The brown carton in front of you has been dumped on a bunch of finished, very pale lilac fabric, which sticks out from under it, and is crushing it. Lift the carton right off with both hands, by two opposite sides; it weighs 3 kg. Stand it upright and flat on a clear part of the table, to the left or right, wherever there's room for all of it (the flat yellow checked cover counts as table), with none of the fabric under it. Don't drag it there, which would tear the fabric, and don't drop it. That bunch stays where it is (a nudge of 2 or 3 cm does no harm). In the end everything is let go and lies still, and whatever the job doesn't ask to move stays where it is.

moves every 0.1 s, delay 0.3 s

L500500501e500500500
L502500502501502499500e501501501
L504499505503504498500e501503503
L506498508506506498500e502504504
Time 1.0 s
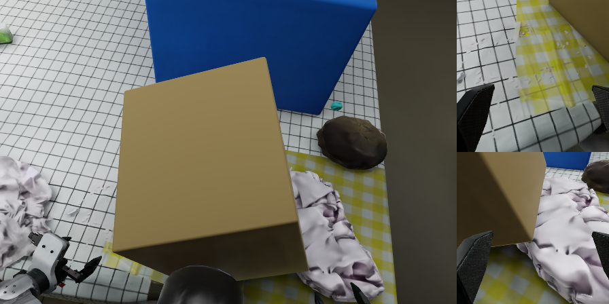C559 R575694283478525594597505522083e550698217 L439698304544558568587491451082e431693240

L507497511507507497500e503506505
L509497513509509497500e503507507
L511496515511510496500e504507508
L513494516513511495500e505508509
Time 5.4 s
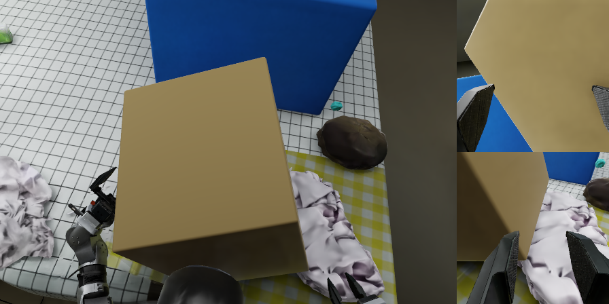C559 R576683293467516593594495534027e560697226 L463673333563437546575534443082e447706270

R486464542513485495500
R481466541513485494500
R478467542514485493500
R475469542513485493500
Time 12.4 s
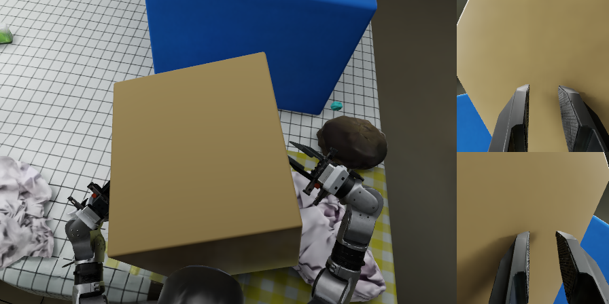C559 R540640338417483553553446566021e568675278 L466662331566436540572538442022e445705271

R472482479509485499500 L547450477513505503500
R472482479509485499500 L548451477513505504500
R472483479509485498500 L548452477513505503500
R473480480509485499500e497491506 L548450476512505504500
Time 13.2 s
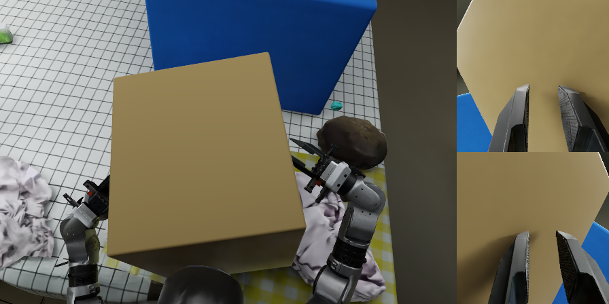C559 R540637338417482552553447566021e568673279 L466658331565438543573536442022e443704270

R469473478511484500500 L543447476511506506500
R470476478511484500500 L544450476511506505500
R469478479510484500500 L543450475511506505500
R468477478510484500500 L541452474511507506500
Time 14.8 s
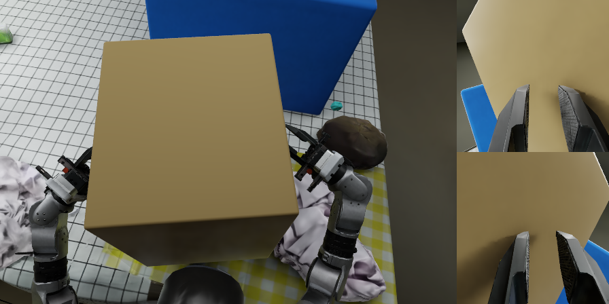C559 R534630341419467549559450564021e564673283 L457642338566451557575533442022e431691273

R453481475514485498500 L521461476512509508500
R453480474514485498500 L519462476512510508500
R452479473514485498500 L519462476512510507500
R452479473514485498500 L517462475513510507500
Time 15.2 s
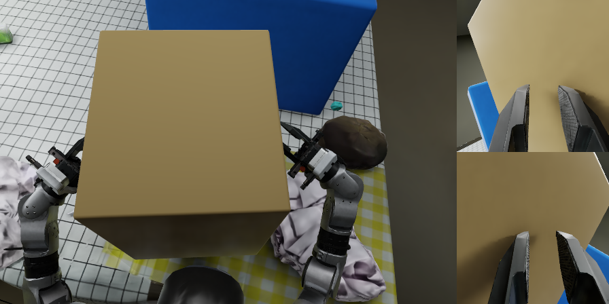C559 R532629343420463548561451563021e562674284 L454638341565455561576532443021e428687275

R451482474515485498500 L515467475513510507500
R449485473515485498500 L513471476513511508500
R449488474515485497500 L512475477512511508500
R452489475514486497500 L515475476513511508500
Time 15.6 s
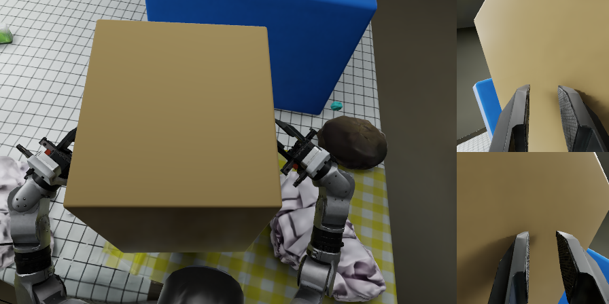C559 R529629344422459547562452562021e560675285 L450635343563458565578531445021e427682276

R453491475514486496500 L516478475514511507500
R455493476513487496500 L518481474514512507500
R456496478513487496500 L520483474515513508500
R456497478513487496500 L520483474516512507500
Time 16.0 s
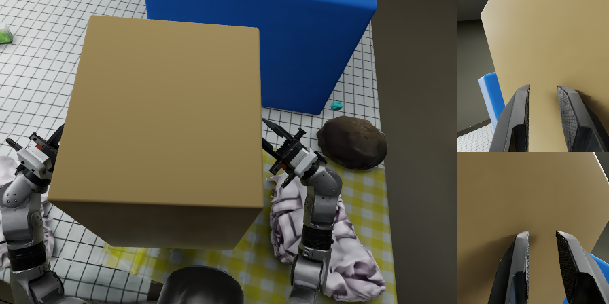C559 R523631344421457544562450560021e557678286 L445637347561461569579527445021e427681277

R457497477513487495500 L521485475516512507500
R458498477512487495500 L522486474516513508500
R459499477512487495500 L523486474516513508500
R460499477512487496500 L524486474516513508500
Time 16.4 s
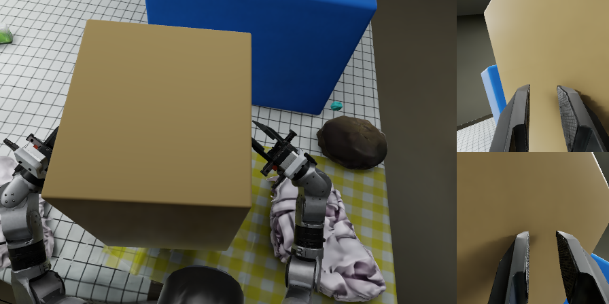C559 R521636345421456543562448559021e554680286 L442641348559461571580525446021e427682277

R462499476512487496500 L526486474516513508500
R463499476512487496500 L527486474517513508500
R463498476512487496500 L528487475517513508500
R463498477512487496500 L528487475517513509500
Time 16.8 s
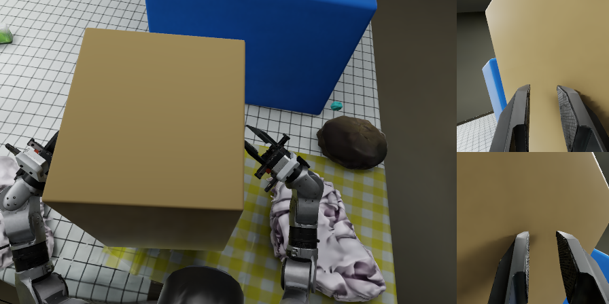C559 R519641346421456543562448559021e553682286 L441646349559462571581524446021e428684276

R464499477511487496500 L528487476516513509500
R464499477511487496500 L528488477516513509500
R464499477511487496500 L528488478516513508500
R463498478512487495500 L528488478516512508500
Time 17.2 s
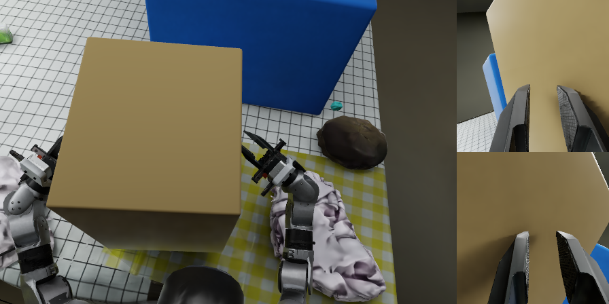C559 R519647347421456543562448559021e552684285 L441652349559461571581524446021e429687276

R463498478512487495500 L528488479516512509500
R463498479512488496500 L528489479516513509500
R463498479511488496500 L528490480515513509500
R463498480511487496500 L529490481515513509500
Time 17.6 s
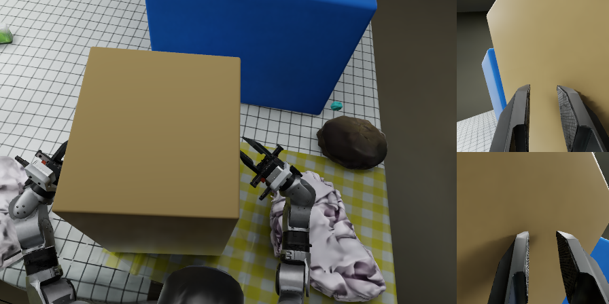C559 R519653347421457543561448559021e551686284 L441657349558461571581524447021e431690275

R462502480509487494500 L529495484511513509500
R461507482506486492500 L530500487507513509500
R461512481504486490500 L531505488504513510500
R460517483502486489500 L531510489503513510500
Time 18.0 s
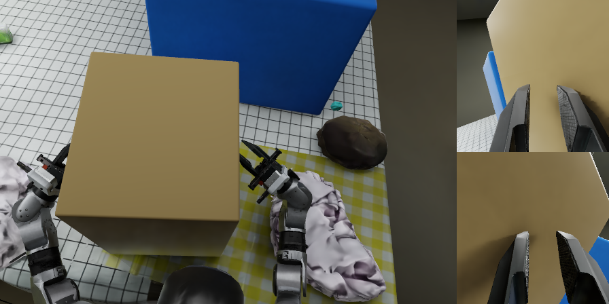C559 R519655347423453543564447556021e550687284 L440658348558457569581527448020e432691276

R462521483500486488500 L529513490501513510500
R464525485499486487500 L526517491498513509500
R466527485498487487500 L525519492497512509500
R467523485498487488500 L524514491498512508500
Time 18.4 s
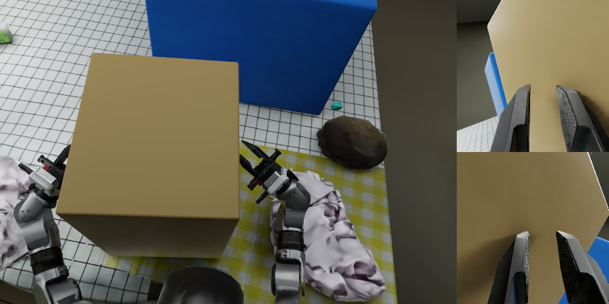C559 R519657347423453544564448557021e549687284 L441661349558457570582527449020e432692276

R473518487499489490500 L519510492499510507500
R478519489498490490500 L515511493498509506500
R482520490498491491500 L511512494498508505500
R486520492497492492500 L509512495497507504500
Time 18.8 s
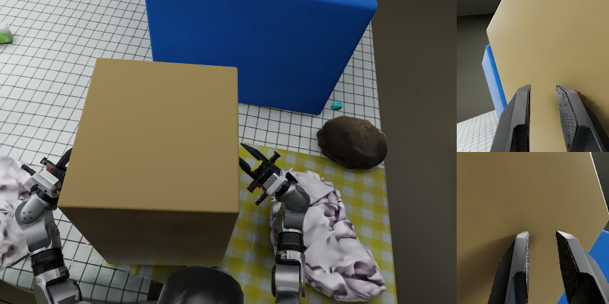C559 R519659348423455545563448558021e549687284 L441663349558459570581526448020e432692275

R487518493496493493500 L508512495497506504500
R489515495496494495500 L506510496497505503500
R493513496496495496500 L503510497497504503500
R496512497497496497500 L501509497497503502500
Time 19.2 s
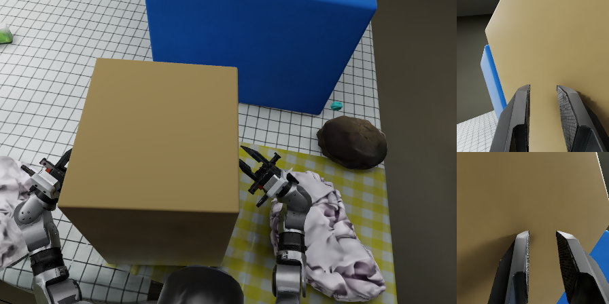C559 R519661347420458543560446558021e550687284 L440663348560460569580527447021e432692276

R497510498497497498500 L500507498498502501500
R499508498498498499500 L499505498
R500506499 L498505499
R501505499498499499500 L497503499498500500500
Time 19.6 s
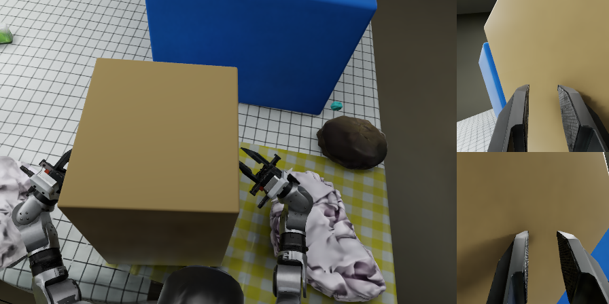C559 R520663347419460543559446560023e550687284 L440665348561461569579527445023e432692276

R502504499 L497502500
L497501500
R502500500 L496498500
R504500500500500501500 L495498500
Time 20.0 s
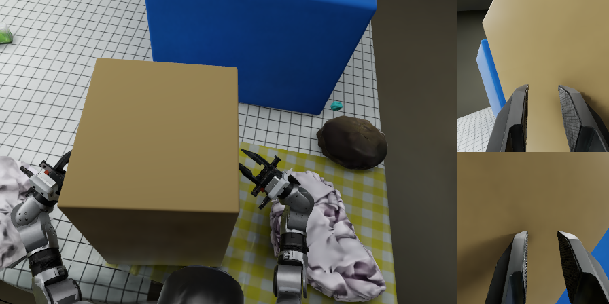C559 R520665346418462543557446562024e550687284 L439666348561463570579526444024e432692276

R505499500 L494498500
R505497499 L493498500
R505498499 L492497499
R504497499 L492497499
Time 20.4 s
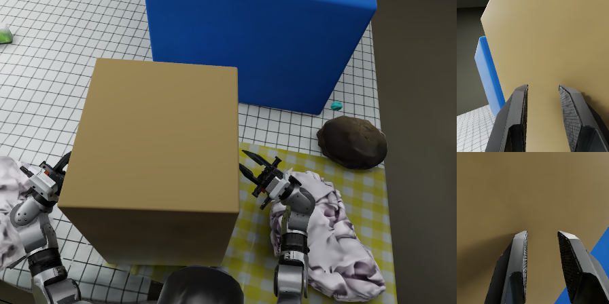C559 R521665347418463544557447562024e551687284 L439667348563464569578526443024e432691276

R504497500 L492496499
R504497500500500501500 L492496500502498499500
R505498500 L492496500
R505498499 L493496499
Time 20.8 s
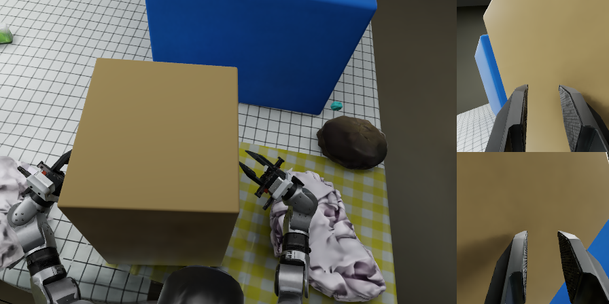C559 R523665347418463544558447562024e551686284 L437667348563464569578526443024e432691276

R505499499 L493497499
R503498499 L494496499
R501498499 L495496500
R500498499 L496496499
